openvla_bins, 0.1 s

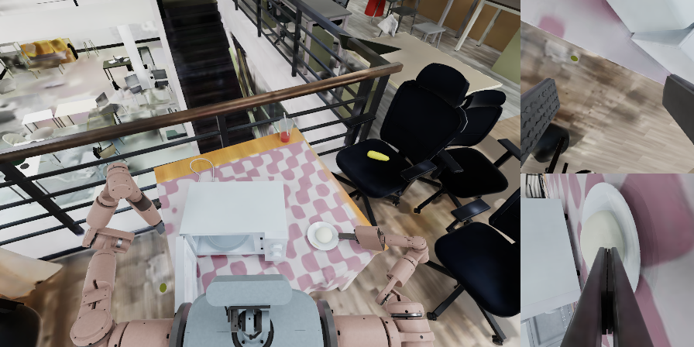R 398 305 1264, -79 6 61, 47 70 53, 0. L -423 205 1037, 5 66 75, 76 47 -46, 82. Camera 1224, -2 -64 -76

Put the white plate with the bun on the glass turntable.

128 129 127 128 128 128 0 128 128 128 128 128 128 254
